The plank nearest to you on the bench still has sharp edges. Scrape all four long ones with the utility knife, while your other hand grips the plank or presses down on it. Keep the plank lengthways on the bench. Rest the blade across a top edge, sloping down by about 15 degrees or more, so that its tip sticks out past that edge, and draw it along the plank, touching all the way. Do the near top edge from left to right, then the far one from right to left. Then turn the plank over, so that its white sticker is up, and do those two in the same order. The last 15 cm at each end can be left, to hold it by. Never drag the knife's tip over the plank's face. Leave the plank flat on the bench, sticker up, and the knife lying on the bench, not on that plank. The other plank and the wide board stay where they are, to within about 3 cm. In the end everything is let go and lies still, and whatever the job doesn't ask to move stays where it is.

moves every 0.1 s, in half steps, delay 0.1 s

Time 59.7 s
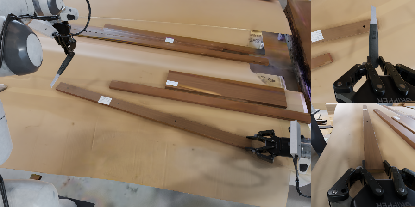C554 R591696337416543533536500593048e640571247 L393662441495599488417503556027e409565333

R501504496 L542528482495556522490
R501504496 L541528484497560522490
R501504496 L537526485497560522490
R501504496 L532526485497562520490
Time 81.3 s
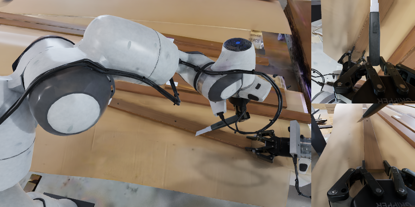C554 R591696337416544532536500593048e639570247 L578665349531595492497509600028e457561308

L475488479507524504490
L477488486506516502490
L478488491506512502490
L477488494506510502490
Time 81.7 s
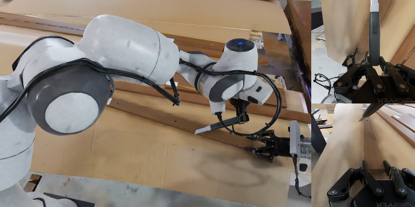C554 R591696337416544532536500593048e639570247 L578665347530595491505508600028e457560308

L477488494506508502490
L477488492504508501490
L479488493504506501490
L485492495
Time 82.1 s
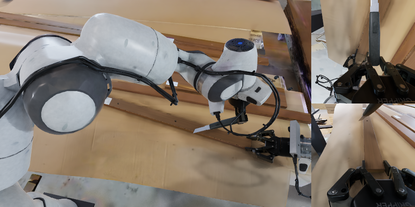C554 R591696337416544532536500593048e639570247 L576664346529595492508507599028e456559308

L492496497
hold
L504502501
L506504502
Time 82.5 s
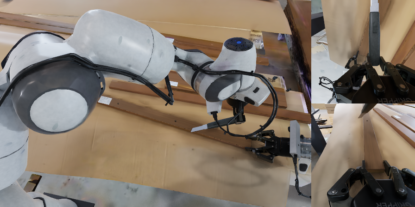C554 R591696337416544532536500593048e639570247 L574663346528596492509505599028e454557307

L507504504
L507502504
L507502504
L507502504
L507502504
L508502503
L506504489504514499490
L504504476509530499490
L502506463511542499490
L499506453511548499490
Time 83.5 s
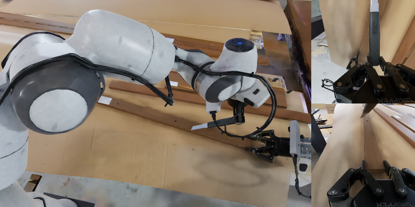C554 R591696337416544532536500593048e639570247 L575663345528596493518502598028e454557307

L495506452513550498490
L492506453513552498490
L490504454513552498490
L487502456515550499490
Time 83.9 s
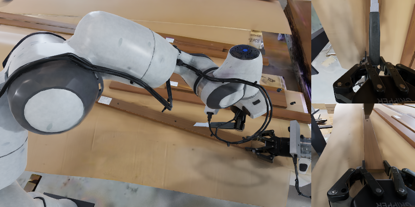C554 R591696337416544532536500593048e639570247 L575664338527596492543496590028e454557307

L487500456516550497490
L486500453516550497490
L484500453516550497490
L482498454515550499490
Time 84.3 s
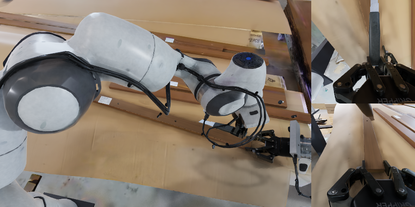C554 R591696337416544532536500593048e639570247 L576665331526596492565489575028e453557307

L480496453516550497490
L480496453516552497490
L482496454516552497490
L481498456516550497490
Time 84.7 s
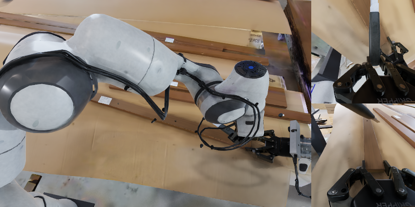C554 R591696337416544532536500593048e639570247 L576666324526596491582482554028e453556307

L483498454515550494490
L485500455513550492490
L485506455513550492490
L485510457512550489490
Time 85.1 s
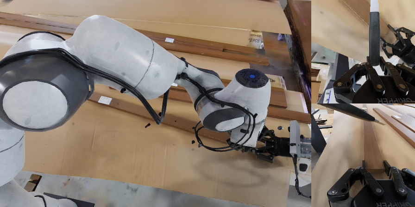C554 R591696337416544532536500593048e639570247 L576667317527596491593476529028e452556307

L483520461512550489490
L482528465510550489490
L479548474508550490490
L477564482506550489490
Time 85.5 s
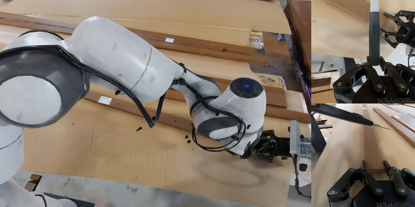C554 R591696337416544532536500593048e639570247 L574669312530595490595470502028e450556309

L457562496495538496490
L440554510485524501490
L426532520476516509490
L416516525470514513490
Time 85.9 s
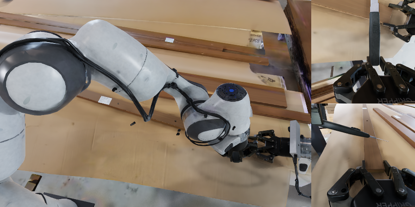C554 R591696337416544532536500593048e639570247 L567677313528595484594469484028e447559315

L411504521474510515490
L410498517479506514490
L413498507483504513490
L410500504487504515490
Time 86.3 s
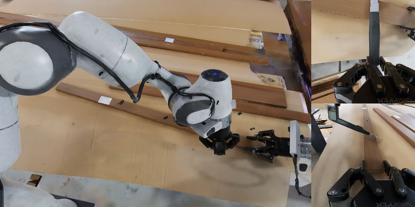C554 R591696337416544532536500593048e639570247 L555679320521594475595474482028e439560322

L405498506489504515490
L403498508491502516490
L395496512492502518490
L388494513494502519490
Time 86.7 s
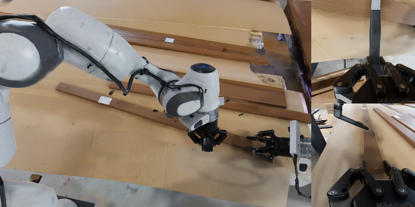C554 R591696337416544532536500593048e639570247 L544680324516594470595477480028e432559324

L391492512494502519490
L390490514496500520490
L389488516496500520490e469450454
L394488513496500518490
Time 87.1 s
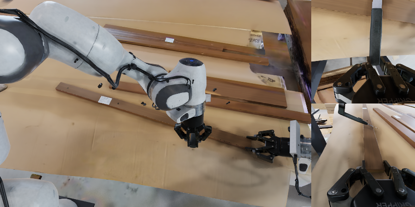C554 R591696337416544532536500593048e639570247 L530681329509594468596484479028e426557324

L392488515496502518490
L389488518496502518490
L393488517496500518490
L395488518496500518490
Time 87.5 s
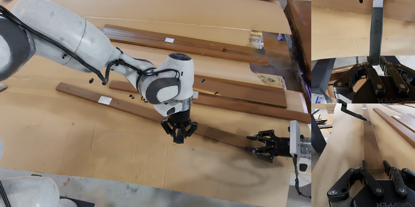C554 R591696337416544532536500593048e639570247 L517681334502594466597490478028e422553321

L396488516494500517490
L401486513494500517490
L398486515494500517490
L396486516496500518490
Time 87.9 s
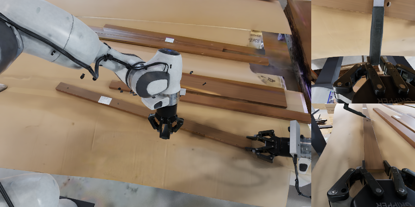C554 R591696337416544532536500593048e639570247 L503681338495593465597496477028e418551319

L398488517496500518490
L396488520496502518490
L394488522496502518490
L398488521499502516490
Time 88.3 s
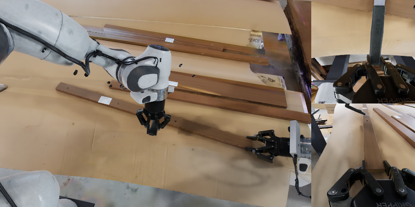C554 R591696337416544532536500593048e639570247 L490681343489592462597502477028e414549318

L396488522498502518490
L393488525500502519490
L395488524500502519490
L394488526500502519490
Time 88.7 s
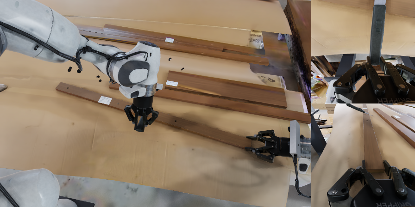C554 R591696337416544532536500593048e639570247 L478681347484590461597507477028e412548316

L394486526498504518490
L397486525498504518490
L398484527498504518490
L398484529498502518490
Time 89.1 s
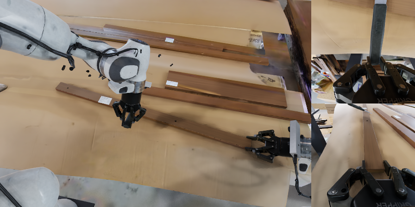C554 R591696337416544532536500593048e639570247 L464682352477589460596514476028e410548315

L402482529498502518490
L403480531498502518490
L403480533496502518490
L407480532496502518490
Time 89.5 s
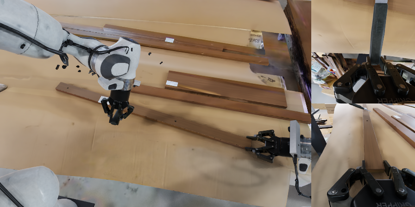C554 R591696337416544532536500593048e639570247 L450682357471586459595521476028e408548315

L406480534496502518490
L406480534494502517490
L412482532495502515490
L411484534495500515490
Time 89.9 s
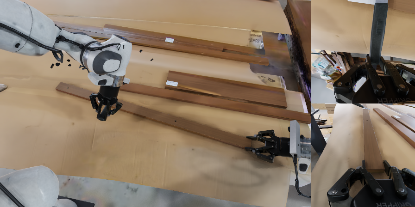C554 R591696337416544532536500593048e639570247 L436682362464583458593528475028e406548316

L411488534493500515490
L416488531493500515490
L417492534491500514490
L417496534491500514490e470526528
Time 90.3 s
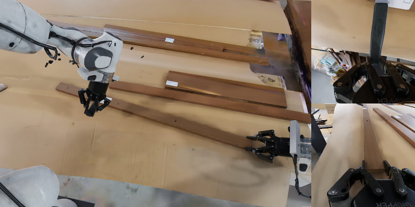C554 R591696337416544532536500593048e639570247 L423680367458580458590535475028e404549316

L422500533492500512490e467530531
L421502535492498512490
L418504536490496511490
L421502535490496511490
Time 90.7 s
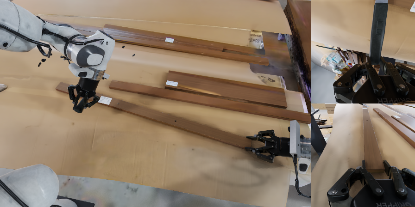C554 R591696337416544532536500593048e639570247 L409680372452576457588541475028e401551319

L421502535490498511490
L428502533490498511490
L436500527492498512490
L446500524492498510490
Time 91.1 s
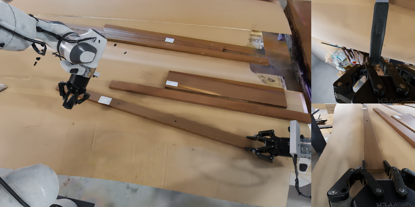C554 R591696337416544532536500593048e639570247 L397680377448573455585546475028e398554322

L465500516494498506490e478528522
L470476515492500504490e479514508
L468452515493500502490
L477454513
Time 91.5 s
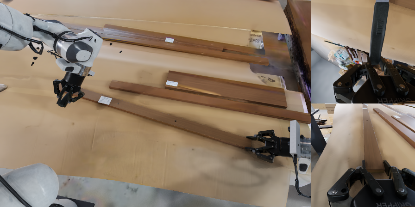C554 R591696337416544532536500593048e639570247 L391679379446570454584548475028e395556323

L484464510
L493476502
L499482496
L500484494
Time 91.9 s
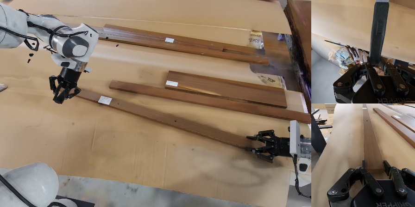C554 R591696337416544532536500593048e639570247 L388676381446570453584548475028e394556323

L499486497
L498490499
L497492501
L498496499
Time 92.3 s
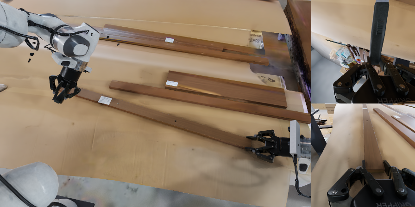C554 R591696337416544532536500593048e639570247 L388674381446569452584548473028e394556323

hold
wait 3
L514480515507486498490
L528460530514470496490
R501500496500500500531 L542456545520456492490
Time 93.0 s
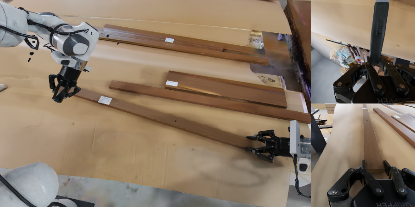C554 R591696337416544532536500593048e639570247 L388673382446570452584548475028e394556322

R501500498500500500531 L553458551522448490490
R501500498500500500531 L556476552524446491490
R500498500500500500525 L559492551522444490490
R521478501503498499513 L561506552522442490490
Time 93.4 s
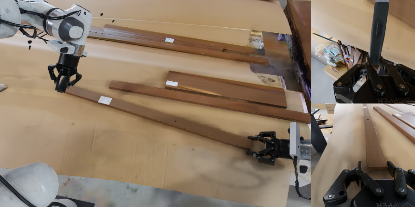C554 R591698335416545532537502593072e639570247 L394666389459577451588547499028e394555322

R543462497 L561518556521442488490
R556442491 L561530563521442486490
R563426487 L562540567521442486490
R559414486 L562546567522440484490
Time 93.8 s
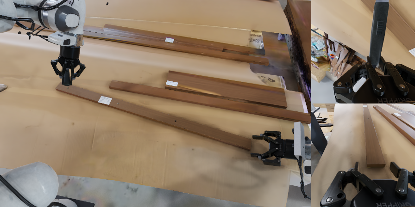C554 R595695334417546532536501593079e637567246 L400663396473584453587542525028e394556323

R552408488 L562548567522440484490
R540404492e466454455 L561548569522440484490
R535402495e464456456 L561546569521440486490
R522424497 L561548569521440486490
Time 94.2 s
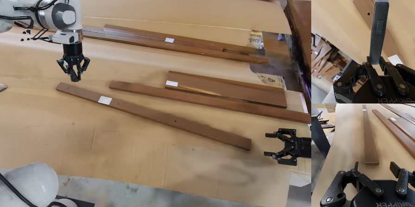C554 R603685331418546532537501593079e632559242 L407667405488590459580533550028e392558324

R513450498 L562548567521440486490
R503472499 L560552566521440486490
R497482501503498505500 L558556566520440484490
R495482503504498508500 L558564561520440484490
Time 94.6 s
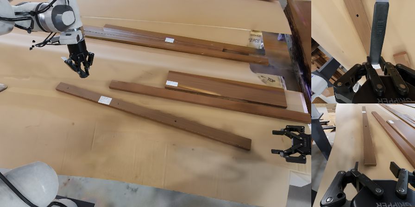C554 R606679331418547532537501593079e628555239 L415671414501595470566522572028e391560326

R497482503504498506500 L557572557520440484490
R501484504503498505500 L556582552518442485490
R503488505 L555590550518444485490
R502494507 L545576536511456487490
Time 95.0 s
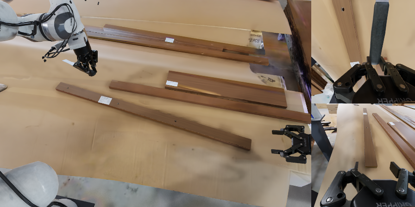C554 R605677330417546532536501593079e628555238 L421678424512598484547509588028e390562327

R502498507 L539580528508462490490
R501500509 L534582524505466491490
R501500509 L529580520504472493490
R502500507 L525578513503476492490
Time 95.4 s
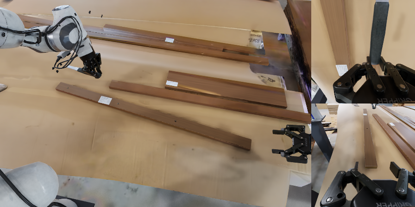C554 R605677330417546531536501593079e628555238 L425687428517598492534502594028e389566330

R500502506 L520568509500482494490
R499502504 L515558505499484496490
L513544504499486496490
L511534504499488497490
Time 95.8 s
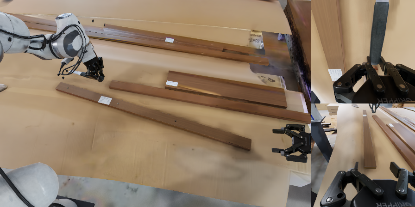C554 R605676331416544532536500593079e629556238 L426693429519598494531500595028e389569332

L511528504499488497530
L511526504499488497530
L511526504499488497530
L511526504499488497521
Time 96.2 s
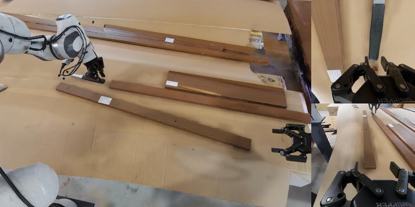C554 R605677331416544532536500593079e630556237 L426694429519598494530500595044e389570333

L510524501497490497507
L508520501497494497500
L506512502
L503502505
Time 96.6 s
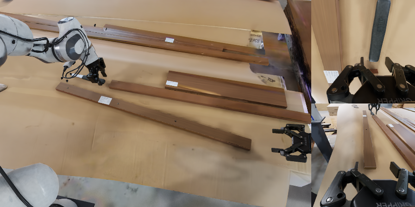C554 R605677331416544532536500593079e630556237 L428697428520598494526501597058e389571334

L502496507
L500492506
L501494504
hold
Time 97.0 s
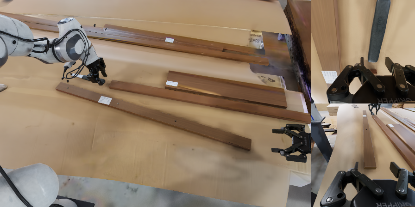C554 R605677331416544532536500593079e630556237 L428697429521598494525500597058e389572334

L499482496
L499464496
L497438495
L496420492
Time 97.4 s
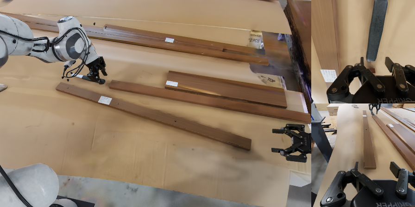C554 R605677331416544532536500593079e630556237 L428696431522598495524500597058e389571334

L494414487
L491430482
L488440479
L489450477
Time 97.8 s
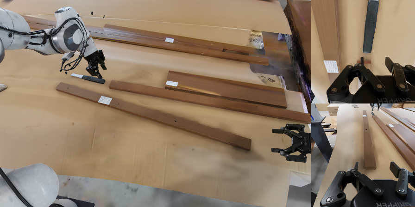C554 R605677331416544532536501593079e630556238 L429687432521598495524500597058e390568332

L490456478
L490458478
L489460477e506466475
L489462477e506466475
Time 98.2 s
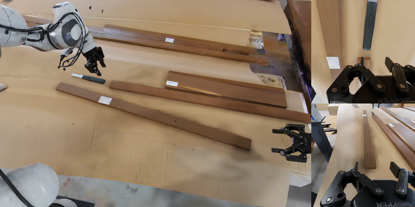C554 R605677331416545532536501593079e629556238 L429682432522597495524500597058e391566330

L489462477
L486464479499506504500
L486468479501506504500
L486474479499506504500
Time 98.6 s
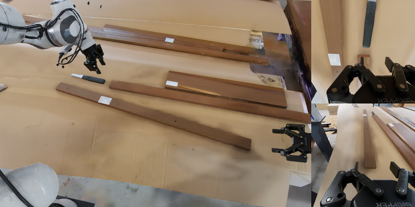C554 R605677331416545532536501593079e629556238 L429679432522597495523500597058e391564329

L489480477
L489486477
L489486477
L488486479
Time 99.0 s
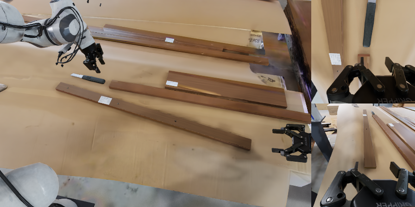C554 R605677331416545532536501593079e629556238 L429678432522597494524500597058e391563329

L490488480
L489492482
L492496485
L495500490
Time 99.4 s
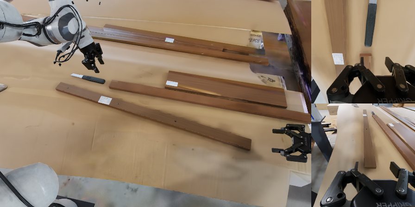C554 R605677331416545532536501593079e629556238 L428676430521598494526501597058e392562328

L497502497
hold
L503502505
L504502506
